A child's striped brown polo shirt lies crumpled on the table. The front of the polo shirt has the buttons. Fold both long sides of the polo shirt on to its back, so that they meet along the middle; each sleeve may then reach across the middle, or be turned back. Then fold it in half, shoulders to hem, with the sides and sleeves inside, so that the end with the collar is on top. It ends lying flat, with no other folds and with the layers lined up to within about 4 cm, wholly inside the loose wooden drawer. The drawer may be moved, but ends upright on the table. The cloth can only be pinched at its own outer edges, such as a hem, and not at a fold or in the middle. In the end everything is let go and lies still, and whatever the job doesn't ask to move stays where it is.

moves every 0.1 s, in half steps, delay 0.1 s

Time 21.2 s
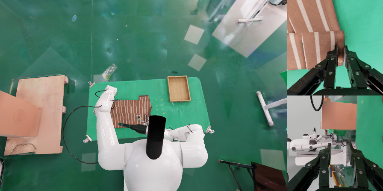C570 R451811301405519524520598502032e596758279 L411852356469595507405470494012e439722309

R502502502 L508502500
L508502498
L504500498
hold
hold
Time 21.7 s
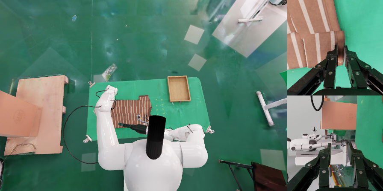C570 R451811301405519524520598502032e596757281 L412852356470595507405470495012e439722309

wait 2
R524490499513480491500 L498498502500500502520
R548480499527460483500 L498500500500500502520
R563476515537452480500 L512458499500498500515
R561474511537450480500 L524414497500496498500
R557472511537452480500 L524412507507474490500
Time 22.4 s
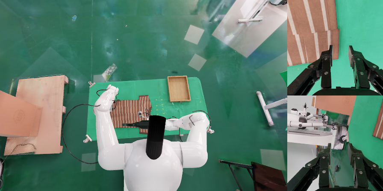C570 R461809299404528501528593525032e599739299 L416848355471595506404471494029e438718310

R556476509537452478500 L528434509509454484500
R556482505535450476500 L548454507507444478500
R556488503535450476500 L556460509509440476500
R554496501535450478500e444398533 L556462509509440476500
R554504499533450478500e441412523 L554462507507442476500
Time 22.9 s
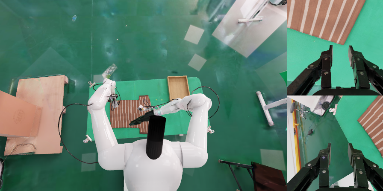C570 R477806299418551474526573563032e589705317 L429834356485599503414488450029e432707310

R556514499533450476500 L550460507507440476500
R554516499533450474500 L552462507509440476500
R554520499533450474500 L551462511509440476500e449488473
R556524499533452474500e468462498 L551460511509440476500e449490471
R556524501533452476500 L548462509509442478500
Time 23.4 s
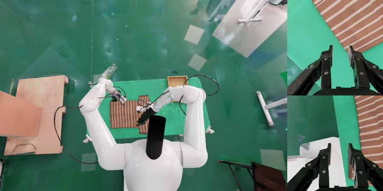C570 R493811299447576463507547588032e573687321 L448824357504600508454509411029e423701306

R558526503535448476500 L546464508509442478500
R534516504521468485500 L547460515511442477500
R512508501508486494500 L547462513511442477500
R504504496 L522478507507468488500
R500502492 L498494504
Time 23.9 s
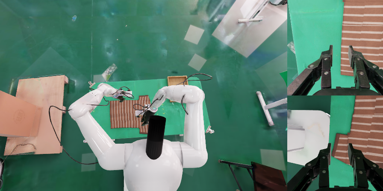C570 R502815301467589467488531594032e572686321 L464815360517596521508520402029e413698299

R500502494 L490500501
R500500494 L492502500
R500502494 L492502502
R500500496 L494502502
L496500500
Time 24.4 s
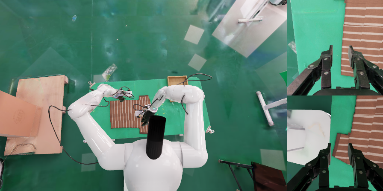C570 R502815300468589467488531594032e574687320 L464815361517596522509520402029e413698299

hold
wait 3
R509534484495510520500 L529528514504500494500
R518570469488522539500 L559554527511502487500
R538590462486532539500 L577572524511504485500
R536590464488534533500 L583572524509502484500
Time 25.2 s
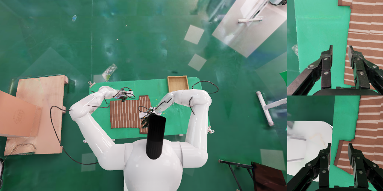C570 R503823296450580466488533594032e589701317 L469821365522594527510525404029e413703299

R536590462495532522500 L585570525509504484500
R538592462501530512500e589602401 L587570525509504486500
R534590458508524506500e567584403 L585570523505502490500
R538592458510524501500 L591568523505502490500
R524554471504514498500 L595568523504504492500
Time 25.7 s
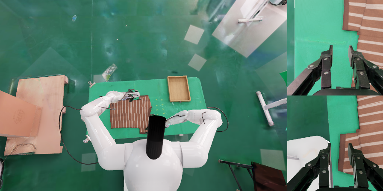C570 R509845287431570482504529596032e614728296 L487838374531589534513531406029e421719301

R513520485500506496500 L593570519502504492500
R502502504 L568540508500502494500
L538514494
L516500499
L510500499
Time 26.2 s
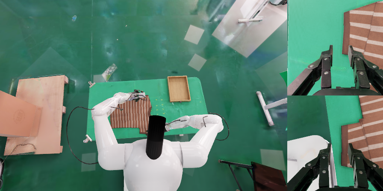C570 R512850285430570485508529595032e617733290 L499848378534587535513533406029e433729304

L512500497e502510496
L514500497e502510496
L510502495
L504502498
hold
